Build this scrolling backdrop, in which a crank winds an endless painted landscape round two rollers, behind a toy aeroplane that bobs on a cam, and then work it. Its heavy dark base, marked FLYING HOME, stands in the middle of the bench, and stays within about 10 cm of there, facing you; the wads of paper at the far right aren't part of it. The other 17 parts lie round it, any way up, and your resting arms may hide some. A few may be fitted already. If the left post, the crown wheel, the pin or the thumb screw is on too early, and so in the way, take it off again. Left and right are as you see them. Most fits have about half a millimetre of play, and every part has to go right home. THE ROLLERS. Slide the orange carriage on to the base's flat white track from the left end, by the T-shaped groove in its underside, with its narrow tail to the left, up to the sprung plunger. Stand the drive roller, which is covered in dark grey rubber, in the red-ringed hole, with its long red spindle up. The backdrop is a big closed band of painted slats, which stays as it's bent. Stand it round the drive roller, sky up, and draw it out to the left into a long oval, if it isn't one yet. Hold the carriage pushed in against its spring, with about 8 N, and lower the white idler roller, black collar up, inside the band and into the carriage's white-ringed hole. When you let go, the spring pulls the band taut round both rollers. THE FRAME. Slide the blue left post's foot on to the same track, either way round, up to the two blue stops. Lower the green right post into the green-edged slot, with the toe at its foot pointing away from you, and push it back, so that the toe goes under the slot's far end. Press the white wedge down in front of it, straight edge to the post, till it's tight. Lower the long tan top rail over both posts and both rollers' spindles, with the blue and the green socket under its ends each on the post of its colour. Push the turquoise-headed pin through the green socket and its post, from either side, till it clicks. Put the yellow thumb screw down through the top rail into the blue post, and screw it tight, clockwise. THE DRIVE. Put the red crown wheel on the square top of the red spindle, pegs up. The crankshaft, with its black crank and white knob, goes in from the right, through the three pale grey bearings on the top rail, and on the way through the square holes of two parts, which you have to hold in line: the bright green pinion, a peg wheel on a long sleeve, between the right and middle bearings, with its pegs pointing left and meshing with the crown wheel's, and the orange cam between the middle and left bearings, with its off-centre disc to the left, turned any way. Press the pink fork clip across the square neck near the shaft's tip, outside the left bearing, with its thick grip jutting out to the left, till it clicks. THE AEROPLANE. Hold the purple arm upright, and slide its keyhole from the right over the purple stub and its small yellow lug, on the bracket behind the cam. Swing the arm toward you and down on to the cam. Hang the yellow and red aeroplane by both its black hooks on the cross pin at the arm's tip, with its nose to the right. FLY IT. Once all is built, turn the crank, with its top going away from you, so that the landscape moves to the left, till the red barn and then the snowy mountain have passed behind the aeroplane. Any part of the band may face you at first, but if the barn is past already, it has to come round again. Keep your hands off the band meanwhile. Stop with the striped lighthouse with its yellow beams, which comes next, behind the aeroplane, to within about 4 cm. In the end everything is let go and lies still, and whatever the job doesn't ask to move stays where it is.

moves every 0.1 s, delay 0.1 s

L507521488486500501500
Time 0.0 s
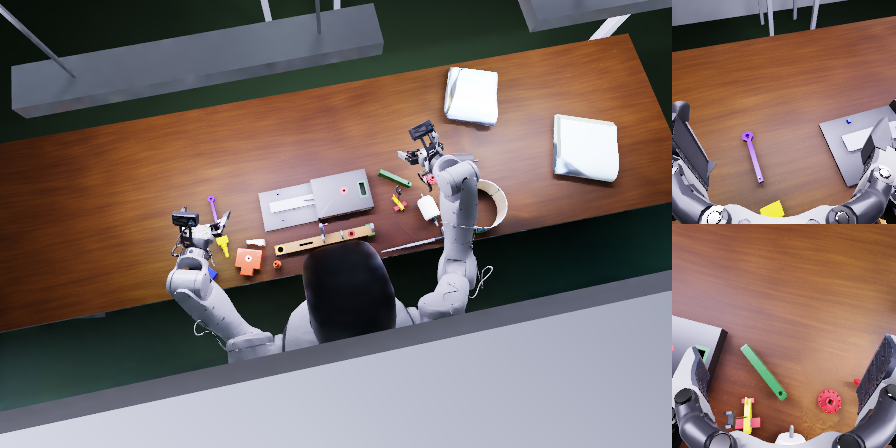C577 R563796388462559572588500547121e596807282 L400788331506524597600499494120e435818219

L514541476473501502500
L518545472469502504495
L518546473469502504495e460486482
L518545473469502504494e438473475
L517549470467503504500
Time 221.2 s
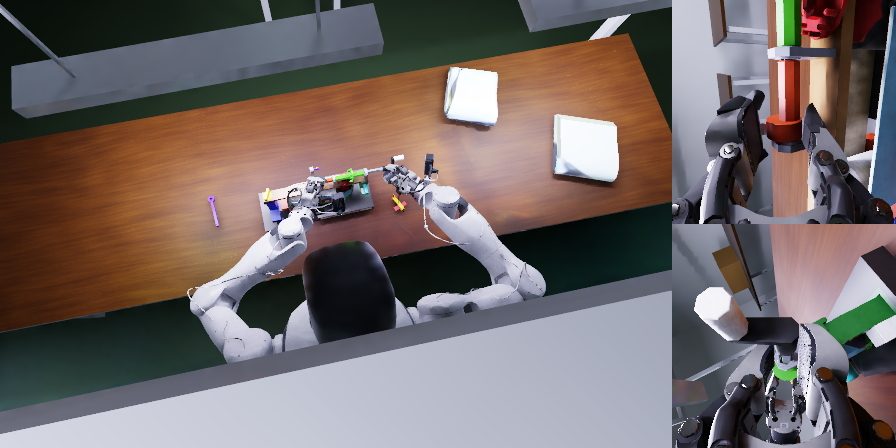C577 R541810371436541566510589455018e630778268 L486809359531542585510588453028e408796255

R493500499
R496500499
hold
hold
hold
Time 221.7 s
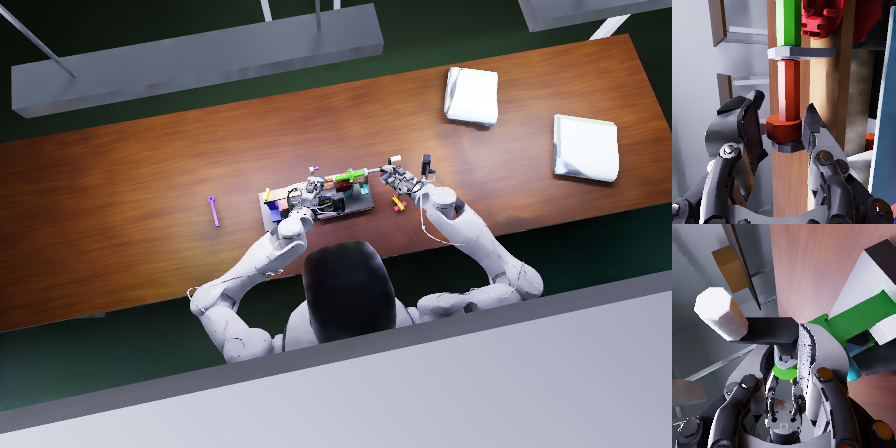C577 R539810371436541565510589455018e629780268 L486809359531542585510588453028e408796255

hold
R494500499498500500490
R488500498495500499490
R486499497495499499490
R487499497496499499490
R488499496496500500490
R487499495491499500490
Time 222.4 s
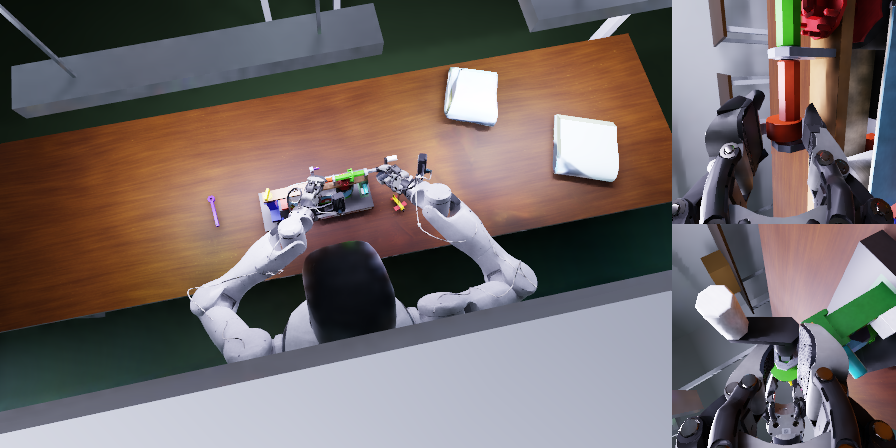C577 R536810371439547563513585449018e627783271 L486809359531542585510588453028e408796255

R484500494486498499490
R484498494489498501490
R482498493489497502490
R480498491485497501490
R480497492489497502490e493493519
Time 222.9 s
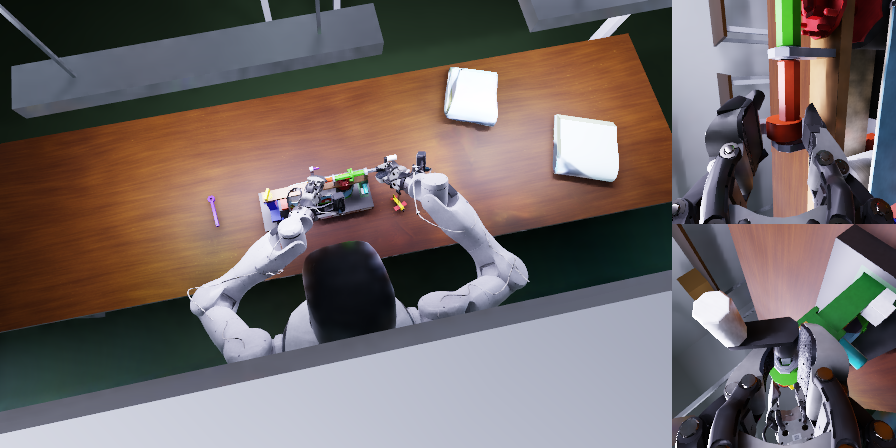C577 R536810371443561556516574435019e623785277 L486809359531542585510588453028e408796255

R480497492495496504490e500490510
R483498490498496504490
R483498490498496504490
R483498489498496504490
R483498489498496505490
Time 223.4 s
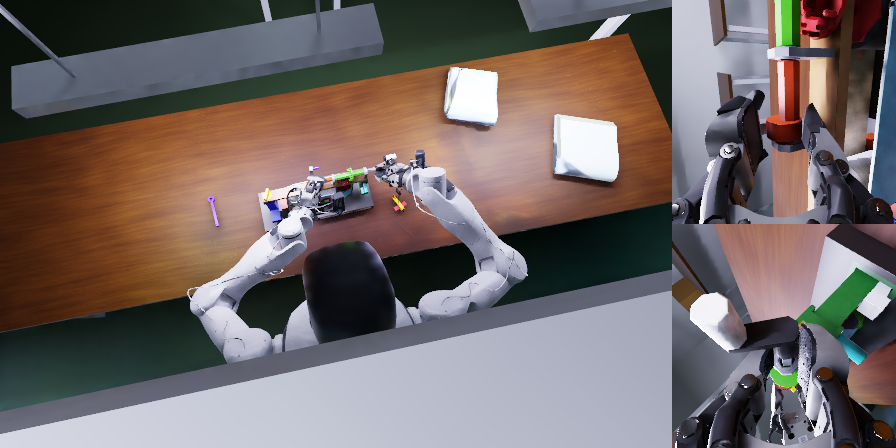C577 R535811372445566551517568429019e622783280 L486809359530542585510588453028e408796255

R483498489498496505490
R483498490498496505490
R483498490498496504490
R483498489498496504490
R483498489498496504490
R483498490498496505490
R483498490498496505490
R483498489498496504490
R487498491505496506490
R491497492511496507490
R495498491511496507490
R507501497511499503490
R508501500509500502490
R510501501509501501490
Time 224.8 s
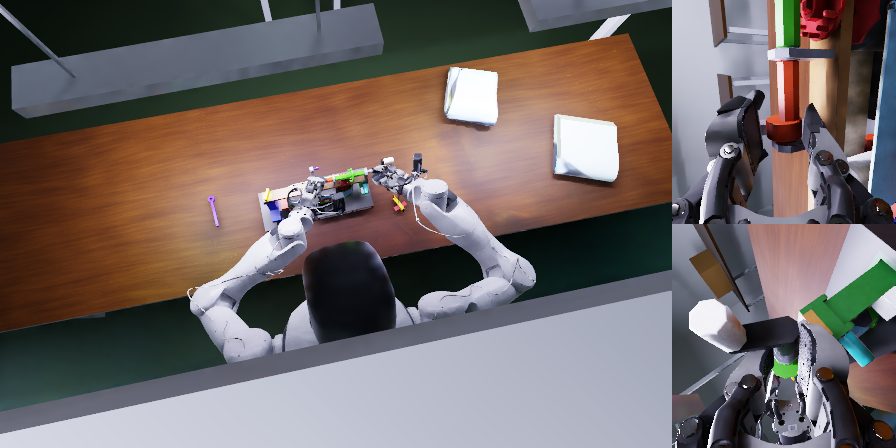C577 R532810369436550559513582443019e626781274 L487809359531542585510588453028e408796255

R512501503510501501490
R513501504510501501490
R512502504505502499490
R511503505501502498490
R510502505
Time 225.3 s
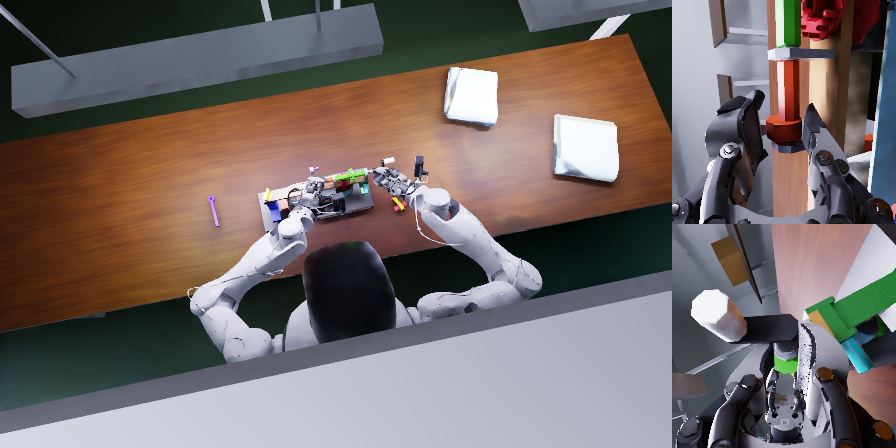C577 R533809369434539564509589455018e629779270 L487809359531542585510588453028e408796255

R508502504
R505501503
R505501503
R504501502
R503500501
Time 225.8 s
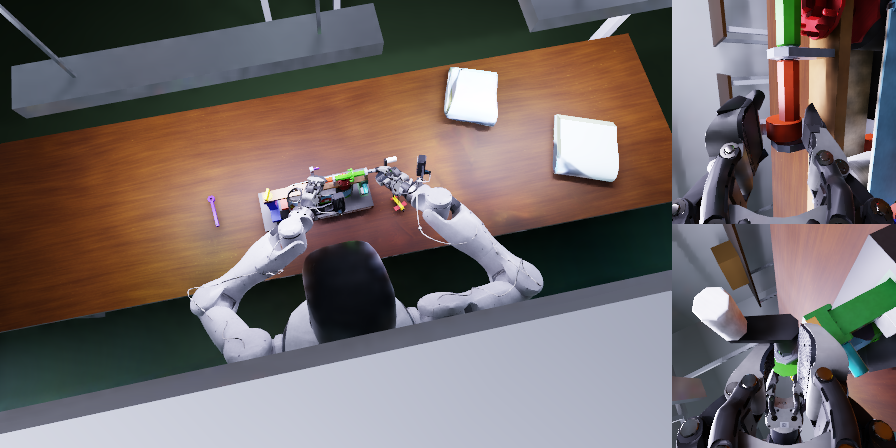C577 R535810370435540565510589455018e629778270 L486809359531542585510588453028e408796255

hold
hold
hold
L500500500500500500523
L500500500500500500523
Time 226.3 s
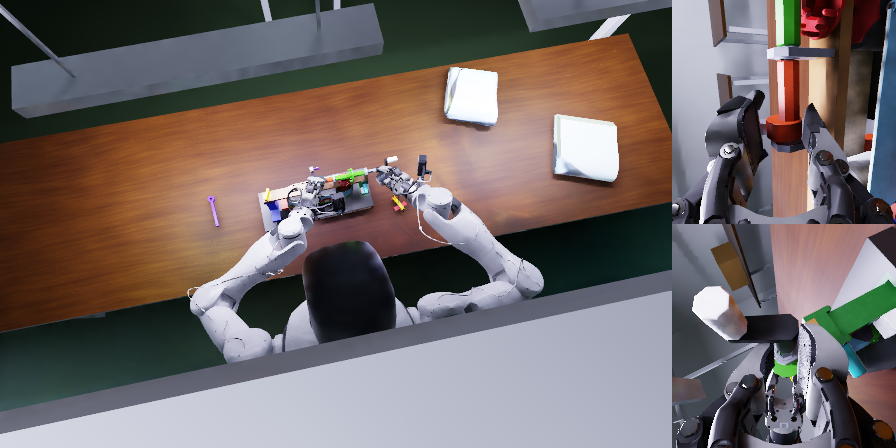C577 R536810370436540565510589455018e630778270 L486809359531542585510588453030e408796255

L500500500500500500517
hold
hold
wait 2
L496496491
L493491481
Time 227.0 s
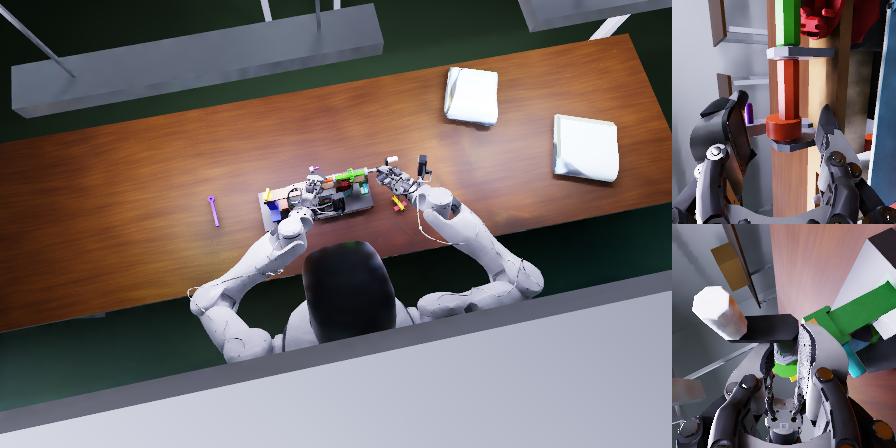C577 R536810370436540565510589455018e630778270 L486809359531542585510588453050e407795254

L492488477
L492488476
L500505470493507508500
L509521464487515517500
L512523464487517519496
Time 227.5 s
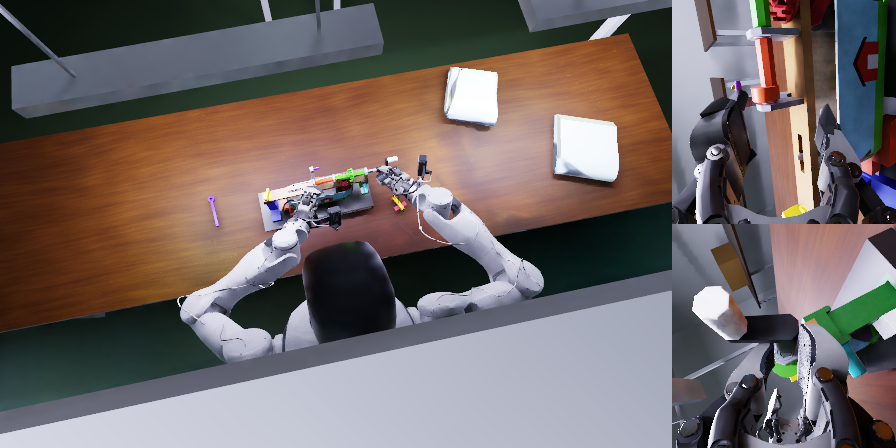C577 R536810370436540565510589455018e630778270 L484809345532552579498584446050e402793250

L512524464487517519500
L513524463487517519494
L514523463487517519500e505482527
L515524464487517519495e507477532
L512525465487517520500
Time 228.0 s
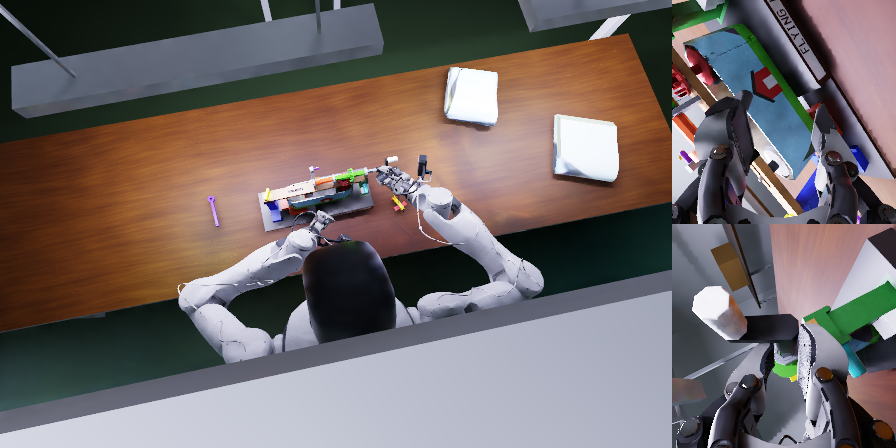C577 R536810370436540565510589455018e630778270 L490823325529581551453559434043e403786259

L512525464487517520500
L510525465487518521500e522449547
L509525466487518521500e533447547
L508525468488517521500
L507521473490514517500
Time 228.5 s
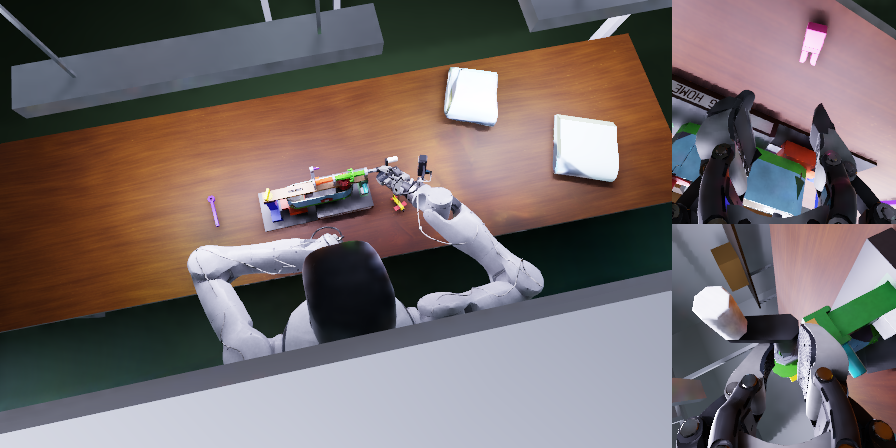C577 R536810370436540565510589455018e630778270 L496837304508598521419518444041e414767280

L505516479492512514500e544461524
L501508491497506508500e526474513
L499502501501502503500
hold
hold
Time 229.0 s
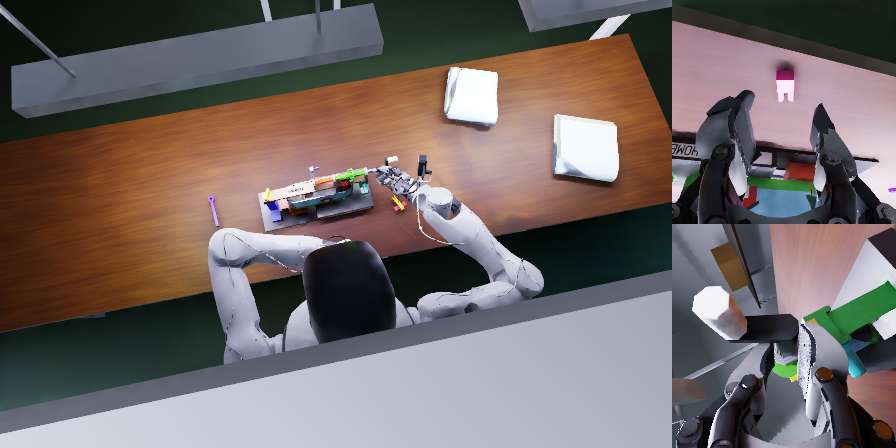C577 R536810370436540565510589455018e630778270 L498843297495599512411500454041e428754289

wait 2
R496500499
R493500499498500499490
R491500498
R489500497498499500490
R489500497
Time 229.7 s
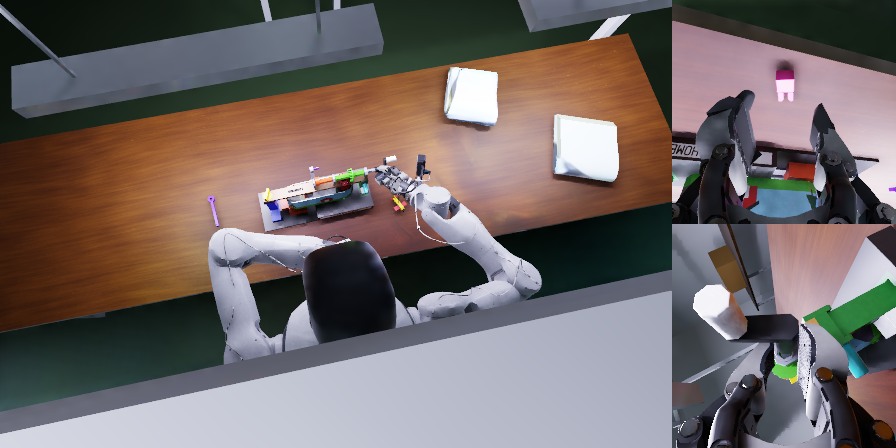C577 R535810370437542565511588453018e629779271 L498843297494599512411500455041e428754289

R490500496498499500490
R492500497
R494500497
R496501497
R497501498
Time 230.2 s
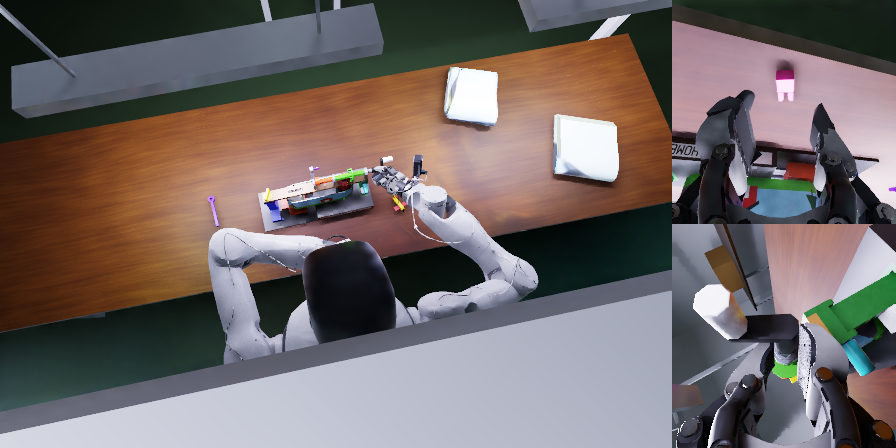C577 R532810370437544564511587452018e627781272 L498843297494599512411500455041e428754289

R497501498
R497501498
R498500498
R498500499
hold
hold
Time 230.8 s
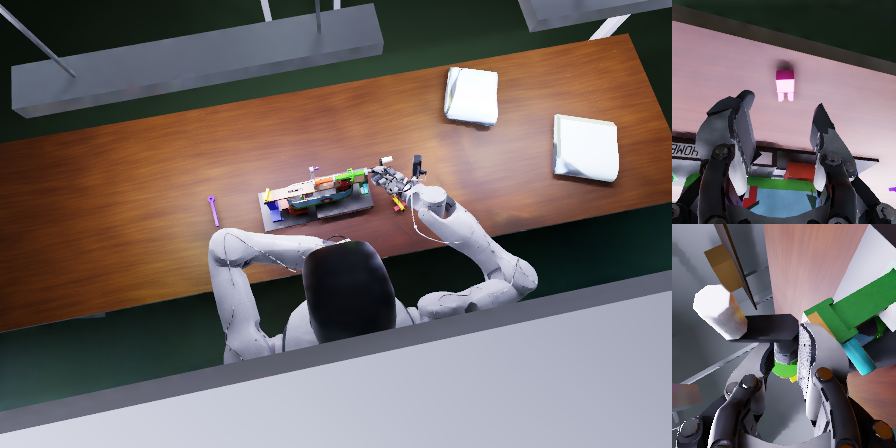C577 R531810369436544563511587451018e627781273 L498843297494599512411500455041e428754289

hold
hold
R499500499493500499490
R498500499487500497490
R496499501486500497490
R495499500485500497490
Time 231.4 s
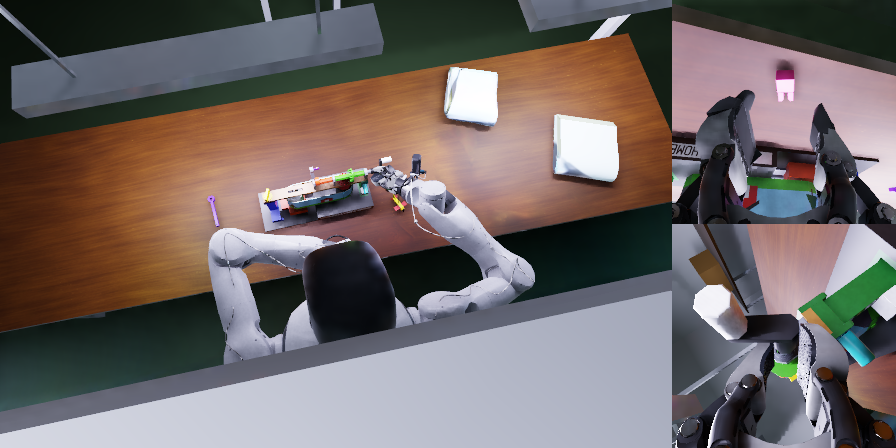C577 R531810369437552559513581443018e626782275 L498843297494599512411500455041e428754289

R494498500486500497490
R493498500487500498490
R491499499491500499490e494490517
R489499498494499500490e498486513
R492500496497499500490
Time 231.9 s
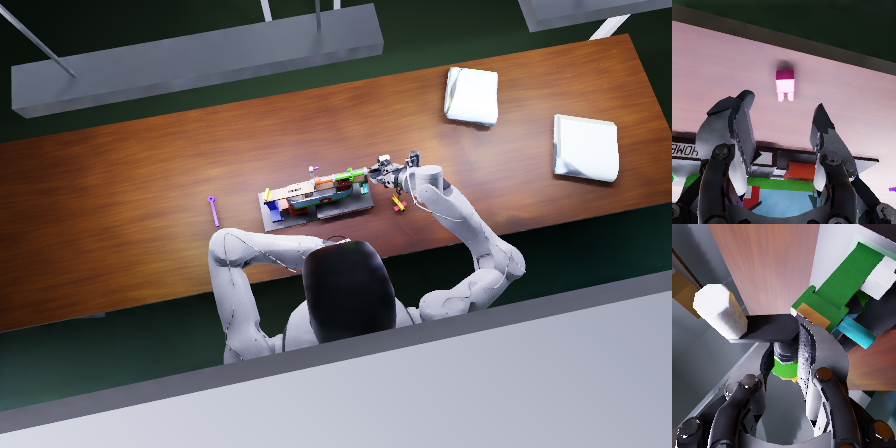C577 R530810369442567546517565426018e620782284 L498843297494599512411500455041e428754289

hold
hold
hold
hold
L499515501500499500500
L498528503
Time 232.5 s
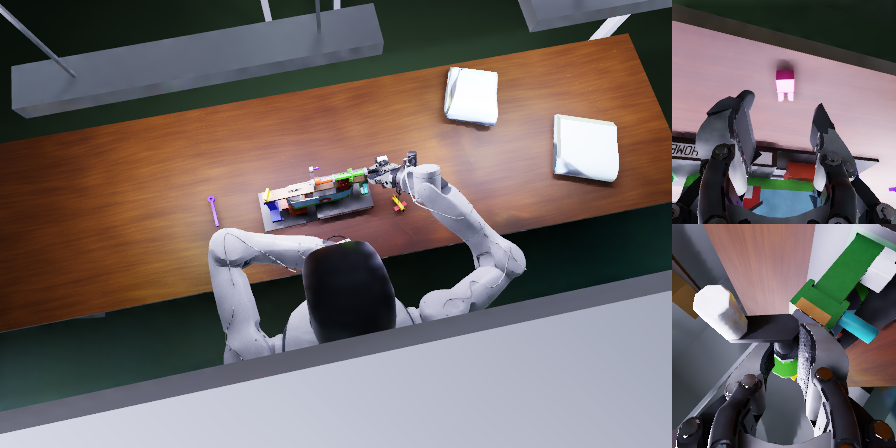C577 R528810368441568544517563424018e620781285 L498844298494599512411501455041e428755289

L498523499e507504502
L499519498e509495503
L497519504501500501500
L497514502
L500505498499499500465e506494502
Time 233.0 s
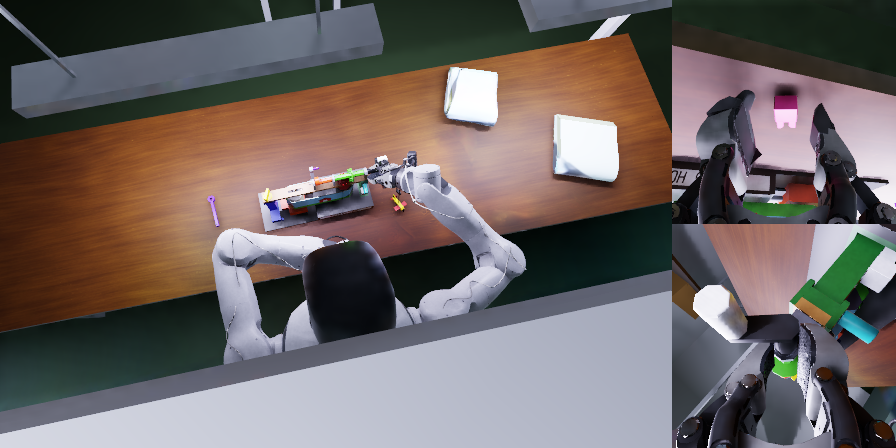C577 R528810368441568544517563424018e620781285 L497854299494599512411500454041e430758289

L501501499500499500465e505491503
L499500501501500501479
L499500500500500500490
L499500500500500500490
L500500500500500500490
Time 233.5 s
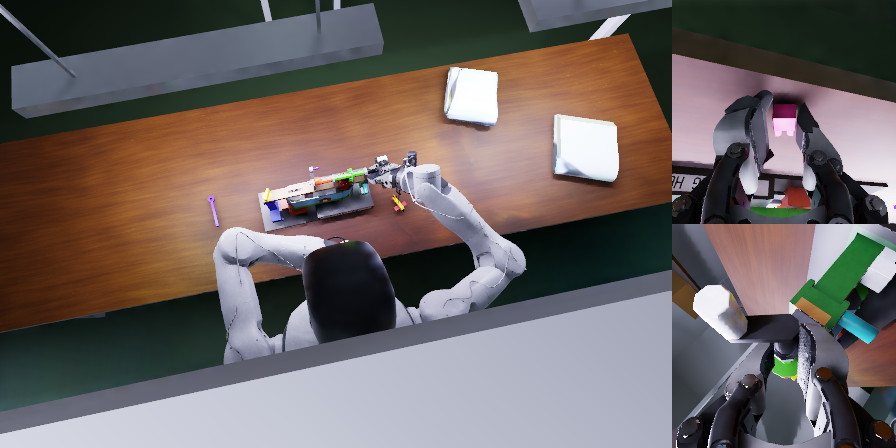C577 R528810368441568544517563424018e620781285 L497855299494599512412500453017e431756290

L500491499
L500482499
L501478502e505469503
L500477502e507463503
L499486502
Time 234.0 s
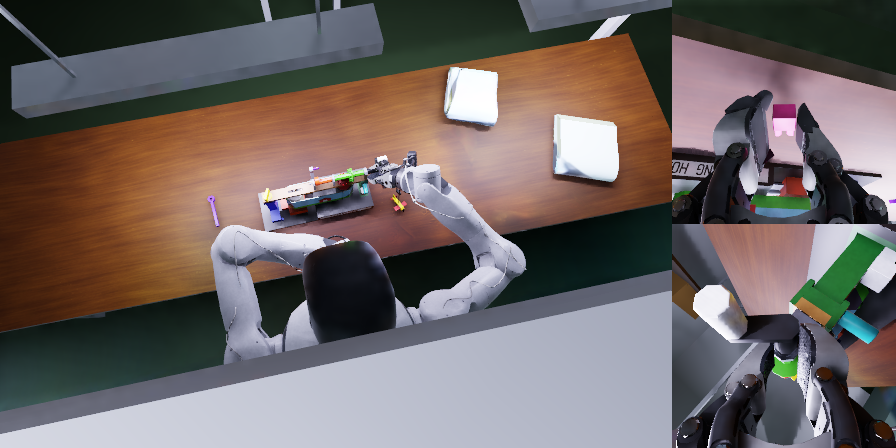C577 R528810368441568544517563424018e619781285 L497849298494599511412500453017e431750290

L499496501
hold
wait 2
R499500499494499499490 L497480512498495489490
R499500499489499498490 L493459525496491478490
R499500500488500497490 L487453537497487473490
